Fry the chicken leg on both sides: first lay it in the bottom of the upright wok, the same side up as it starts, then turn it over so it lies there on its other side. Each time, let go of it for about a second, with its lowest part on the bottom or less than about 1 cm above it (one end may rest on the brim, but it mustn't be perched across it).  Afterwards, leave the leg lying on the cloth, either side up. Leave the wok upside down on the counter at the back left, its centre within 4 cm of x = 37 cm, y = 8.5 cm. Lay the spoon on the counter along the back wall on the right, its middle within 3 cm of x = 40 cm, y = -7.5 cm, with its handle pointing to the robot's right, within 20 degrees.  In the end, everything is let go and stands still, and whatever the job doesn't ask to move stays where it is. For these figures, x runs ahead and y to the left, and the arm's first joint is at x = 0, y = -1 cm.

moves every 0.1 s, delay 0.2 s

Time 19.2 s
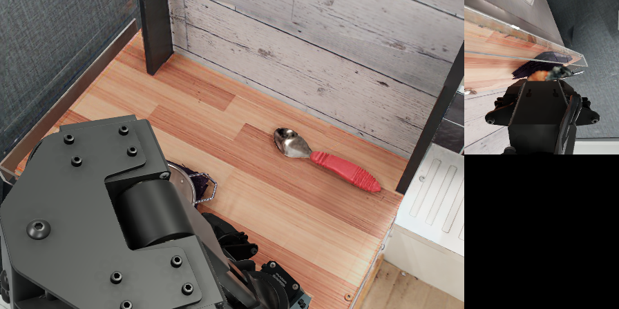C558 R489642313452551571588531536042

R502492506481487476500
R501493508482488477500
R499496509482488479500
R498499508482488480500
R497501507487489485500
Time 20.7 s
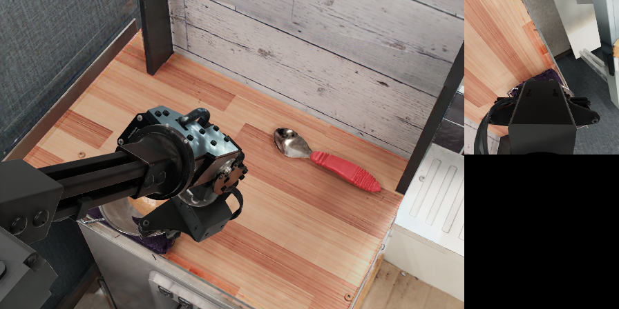C558 R490641314479597514585511552019

R508480492497492504490
R520476495499477509490
R532477497500466514490
R543488500505463518490
R548502499507461522490
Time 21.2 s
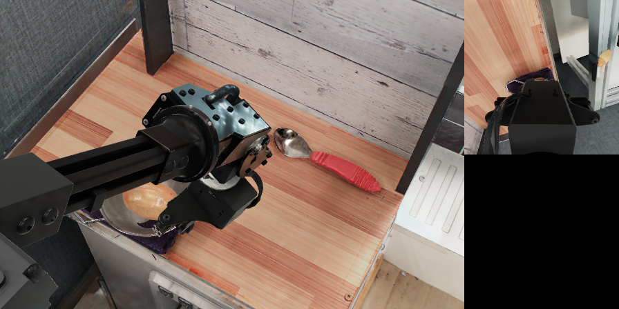C558 R494633313468595505566518573019

R543519499512463525490
R535532500517466526490
R521541498515475522490
R511542499512483517490
R503531500506492510490
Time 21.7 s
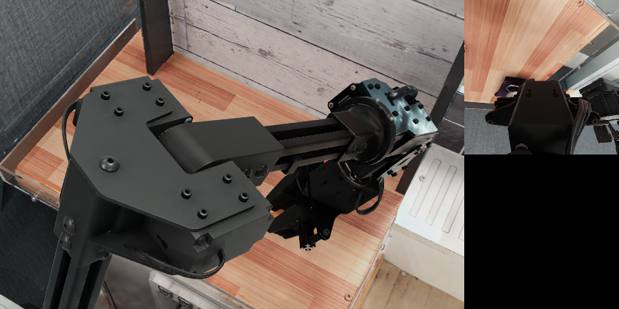C558 R513639313439579491496508600019

R501521501502498504490
R501512500
R501508501
R500504501
hold
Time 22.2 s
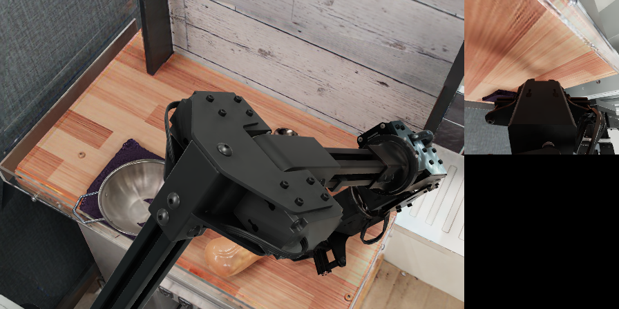C558 R515651313431572489483499599019

R501502501
hold
hold
hold
hold
hold
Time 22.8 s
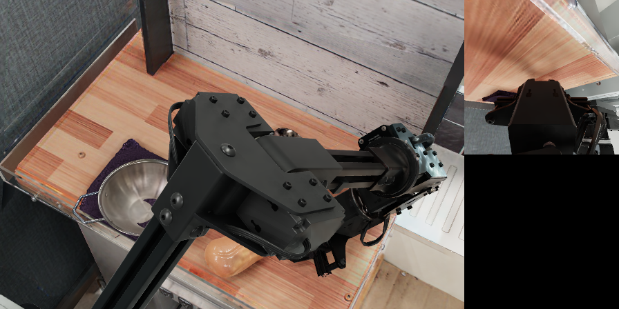C558 R515651312431571489483498599019

hold
R499500502501500500518
R499499503501500500518
R497482504500500500514
R496463505499499500500
R483456512496498504506
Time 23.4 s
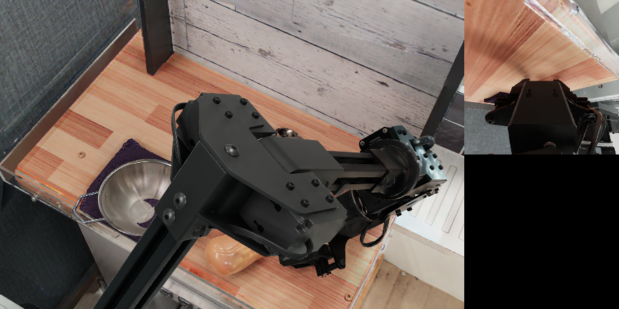C558 R515652313431572491484497599034

R473455521494497505506
R458478526489493508511
R448497528486490511508
R455507521487491510507
R467511513489493507500
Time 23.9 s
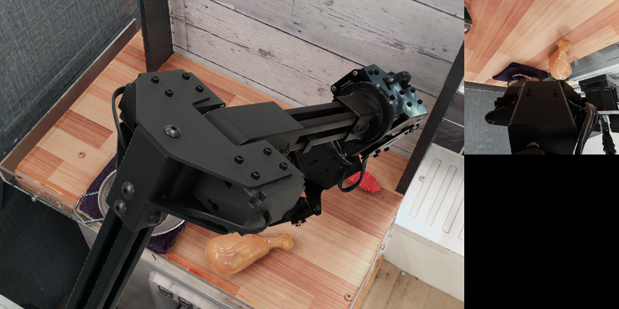C558 R505638321426565482481505598045

R483505505493496504500
R494499500497498502500
R499496498
R499496498
R499496498
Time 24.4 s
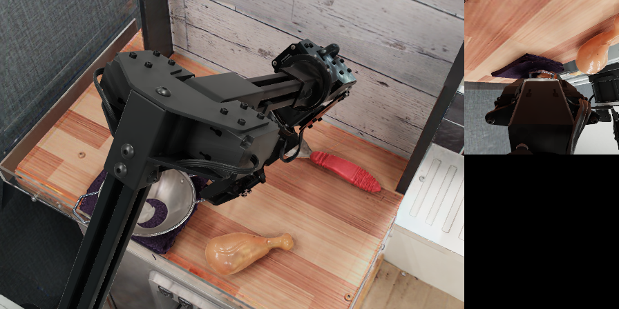C558 R494642328423556469471514595049

R499496498
R499497499
R500498500
hold
hold
hold
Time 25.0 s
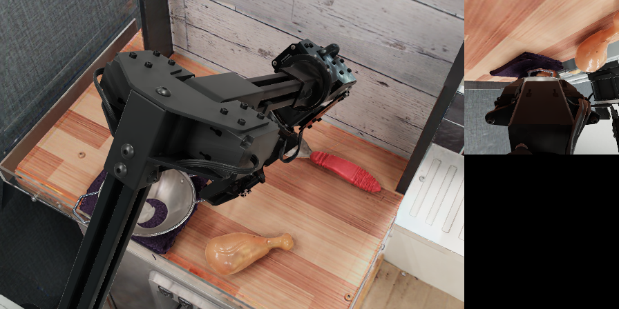C558 R493641327423555468471514595049

R497508497499501500500
R495516495
R495517496
R495516496
R497510498
R499505499
R499503499
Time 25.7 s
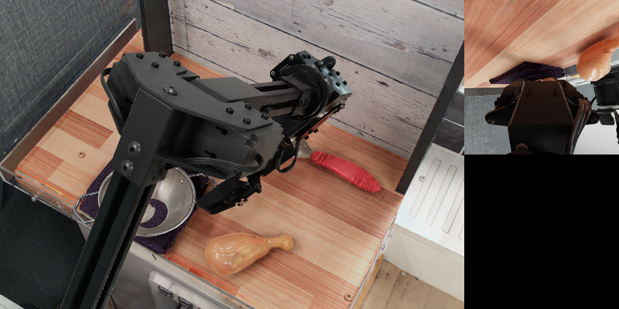C558 R493646327423555469473516595049

R499503499
R499503499
R499503499
R499502499
hold
hold
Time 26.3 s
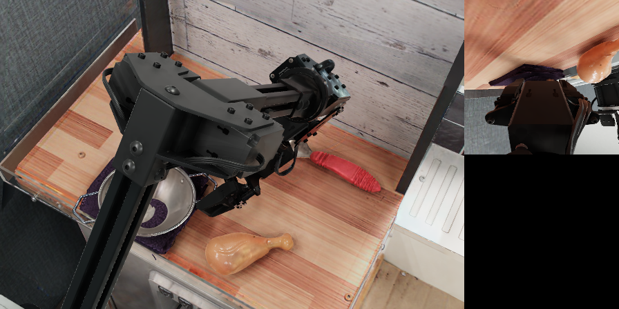C558 R493646326423555469473516595049

hold
R499500500500500501494
R500500500500500501494
R500500500500500500488
R500500500500500500488
R500500500500500500488
R500499500500500500488
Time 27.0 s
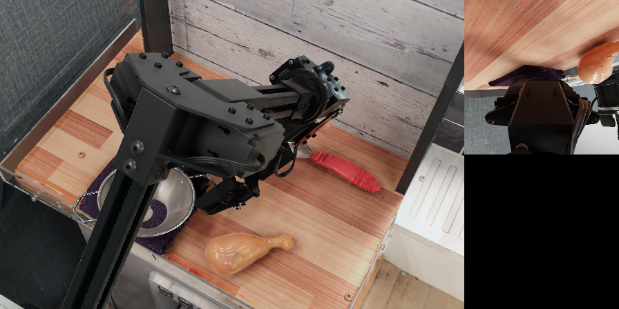C558 R492647326422555469473516595039

R500500500500500500494
R500500500500500500494
R501488503504498501494
R501477505507497503504
R503472508520495508500
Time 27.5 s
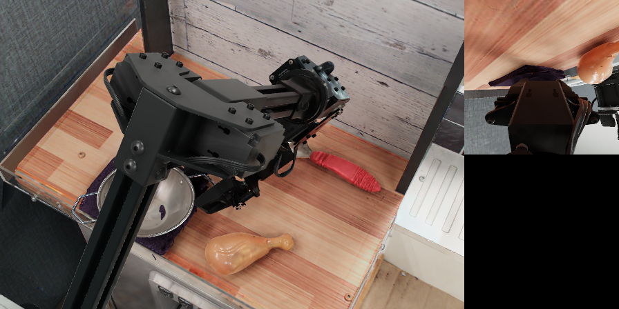C558 R492647326422555469473516595037

R505472510531493512500
R504475512538491513500
R504479513542490513500
R502480516543490511500
R502479518544490509500
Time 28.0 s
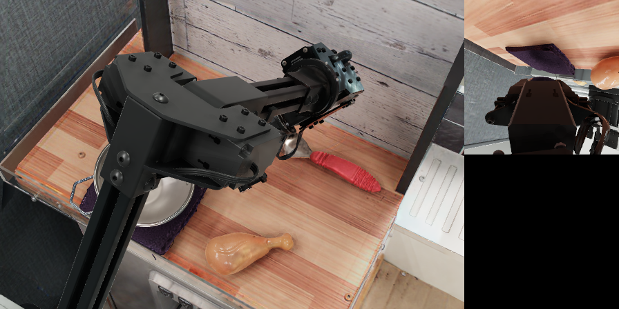C558 R492638331416552483461465585037

R503480520545491506500
R504481522546493503500
R503482522546494500500
R502483521546495498500
R501486519545496496500
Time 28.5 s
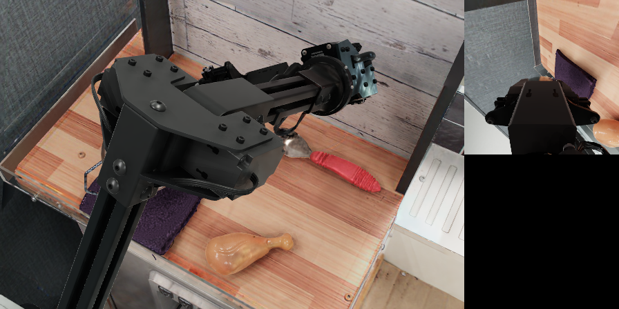C558 R492630340411544508459412524037

R501489517544498495500
R502491516544499492500
R502492514544500490500
R501494512543501487500
R502496510543503485500
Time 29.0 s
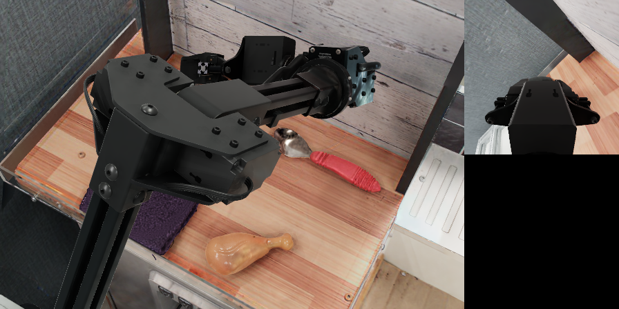C558 R493625350414536538449431449037

R502501506538504485500
R502505504533504486500
R501507502520503492500
R501508501508502497500
R501505500503501499500
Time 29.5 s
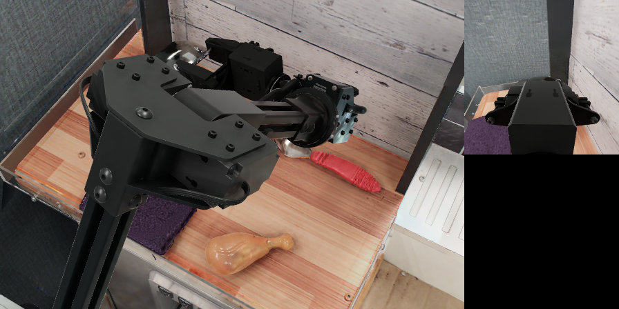C558 R493626354425522563435496424037

R502502499
R502500500
R502498500
R502498500
R502498500
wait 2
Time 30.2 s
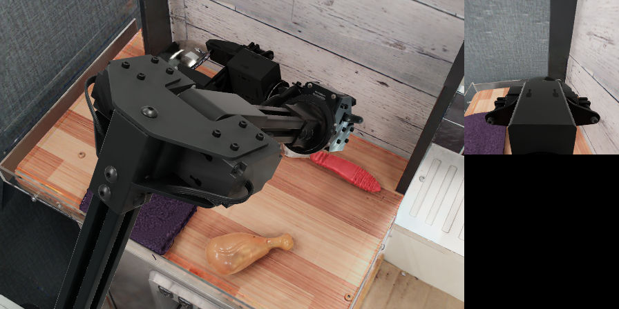C558 R493627354426522564435498424037

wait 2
R504505497
R507511494501499499500
R515518490502499499500
R520523487501499499500
R521530486497500496500
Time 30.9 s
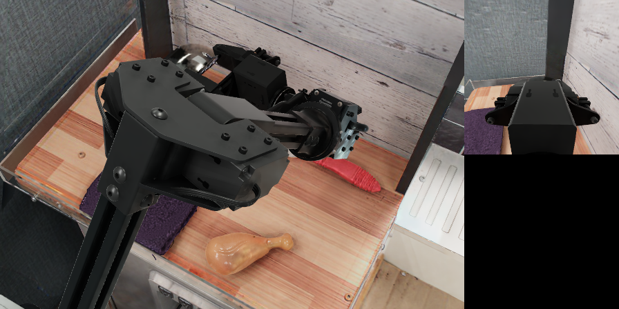C558 R495629353427520565433501425038

R520535487495500493500
R515534489492500491500
R511531492489500488500
R505520495491499490500
R502511498494498493500
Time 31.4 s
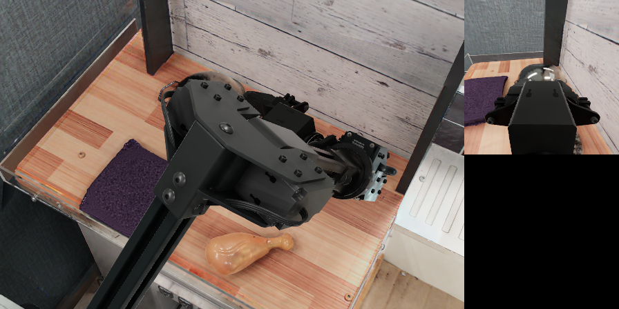C558 R503642347430531564433501426038

R501506500497499496500
R500504500
R500503500499499499514
R500502500499499499511
R500503500499499499507
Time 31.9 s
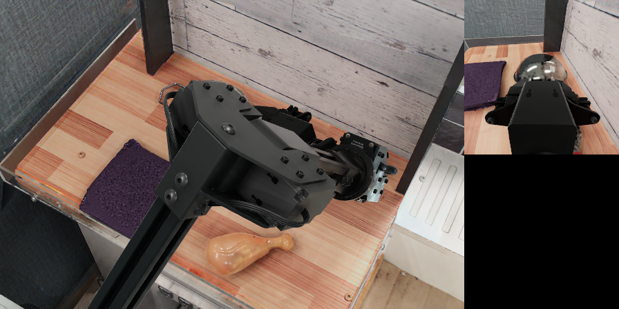C558 R505646346432540562433502426039

R500502500
hold
hold
R499498495495492489500
R499496490490484480500
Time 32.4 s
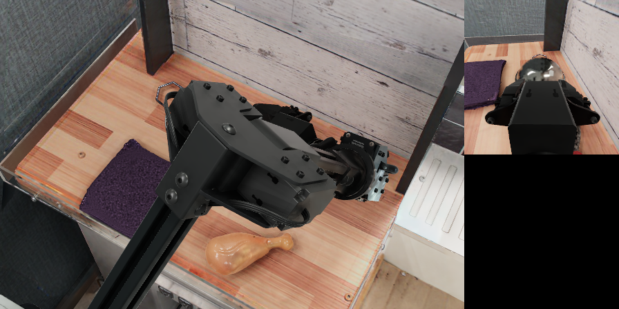C558 R505647346432540562433502425047

R505492477488478471500
R511485468489474465500
R516483459490474462494
R519482454492474462494
R517486456494473463492
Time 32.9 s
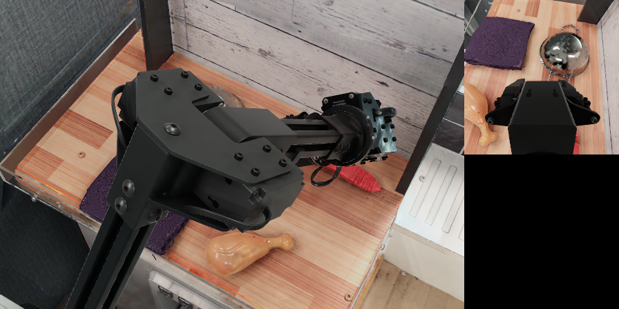C558 R508647333445579526465506407046

R515489461496472463495
R508496474498478472500
R503500484499484481500
R500501492499492491500
R496500497499497498500
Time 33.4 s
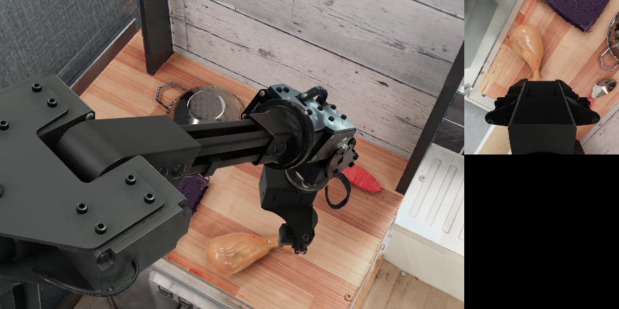C558 R516644314495600501508502400038

R497498500
R498499499
R498499499
R498499499
hold
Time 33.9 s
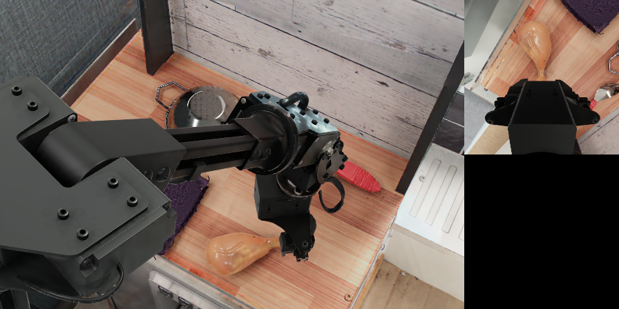C558 R516644313500600500513500401038

hold
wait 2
R499511498499500501500
R498523496498500503500
R498526496498500503500
R498527497498500503500
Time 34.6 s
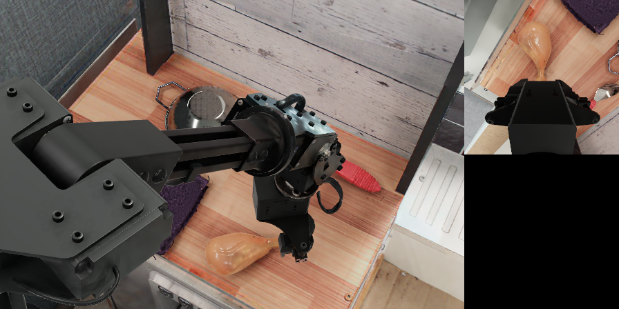C558 R516645313501600501513501401038

R499519498
R499513498
R499507498499501501461
R499504499499501501461
R500503499500501501475
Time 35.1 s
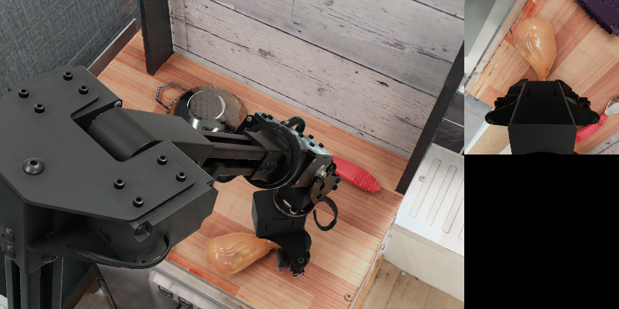C558 R516653313500600499514499401031

R499503499500501501481
R500503499500501501481
R500503499500501501481
R494489504500501499490
R487475510501501498490
R469473521500499498490
R455475530
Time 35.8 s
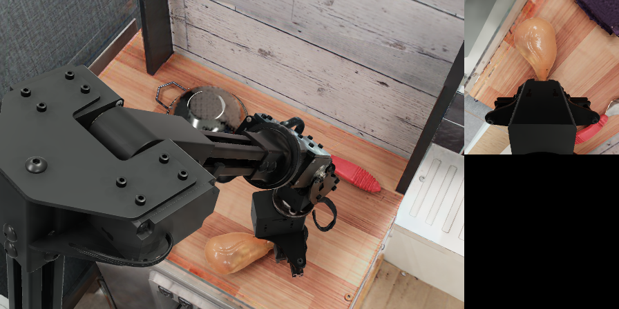C558 R513652313499600498513499401019

R447487535499497499490
R447495536499497498490
R457505528499496498490
R469509523501496498490
R484512511
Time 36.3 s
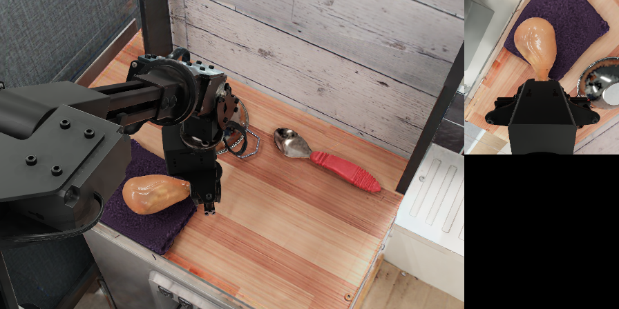C558 R493646327501600497513497401019

R494510506
R500504503
R500500502
R500498503
R500498503
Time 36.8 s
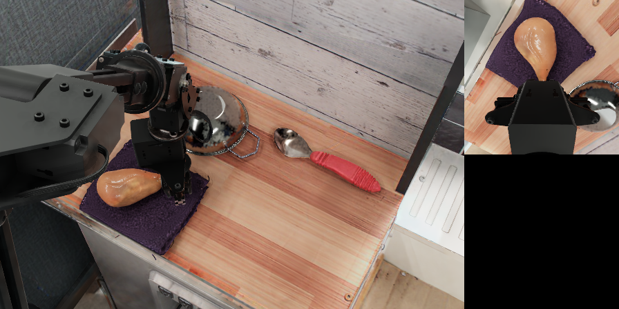C558 R487651331502600496515496401019

R500498503
R500498503
R500499502
R501499502
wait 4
R500500500500500500517
R500500500499500500517
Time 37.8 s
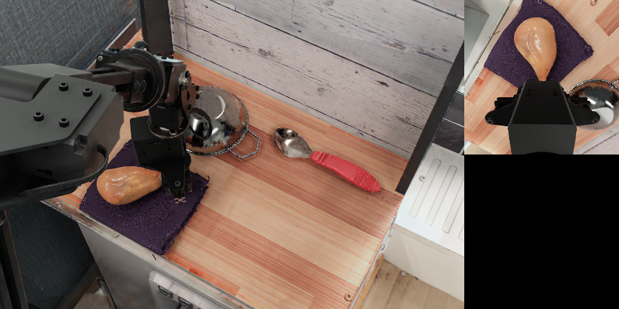C558 R487650331503600497515496401019

R500500500500500500515
hold
hold
hold
hold
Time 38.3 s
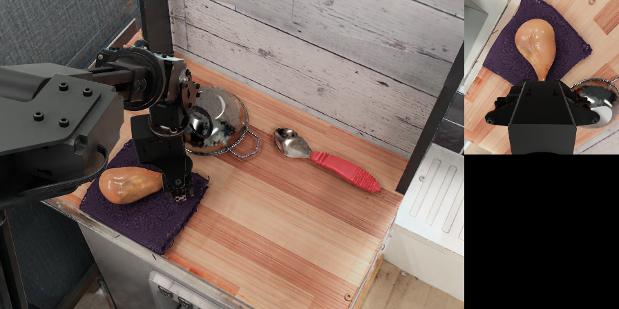C558 R487650332503600497515497401035

R499485499
R499470499
R493461491499501500509
R487455487501501500509
R485462486501500500511
R486470488501500500507
R491485491
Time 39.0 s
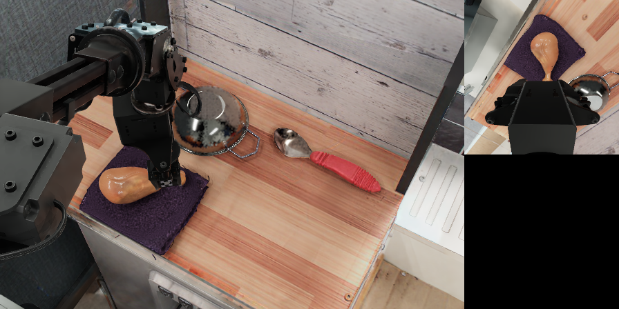C558 R484636329503600496514495401044

R496494496
R499499497
R499500497
R499500497
R499499498
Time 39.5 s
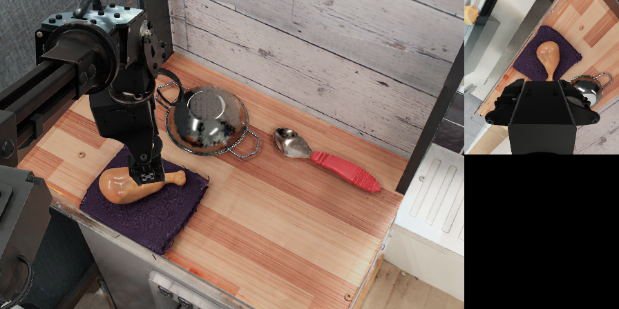C558 R481631327503600496515496401049

hold
hold
hold
hold
hold
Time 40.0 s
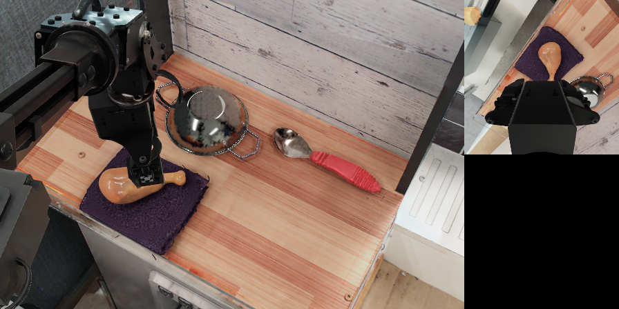C558 R481630326503600496515495401049

hold
hold
hold
hold
hold
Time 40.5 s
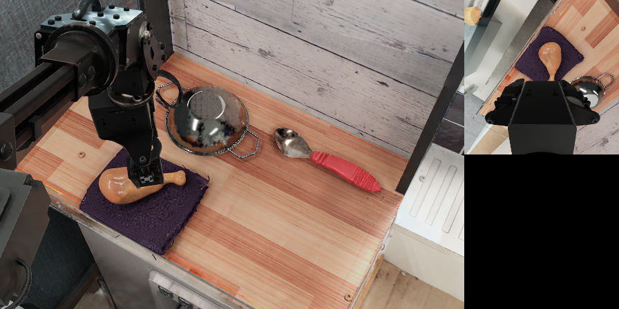C558 R481630326503600496515495401049

hold
hold
hold
hold
hold
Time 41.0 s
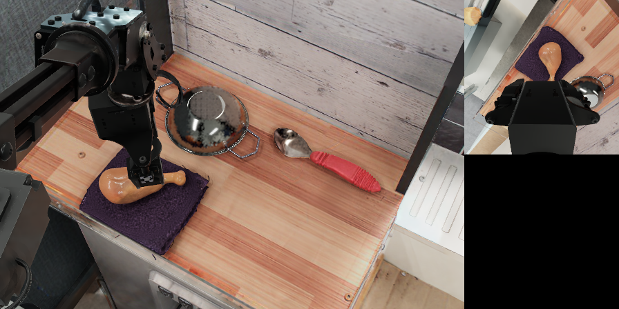C558 R481630326503600496515495401049

done
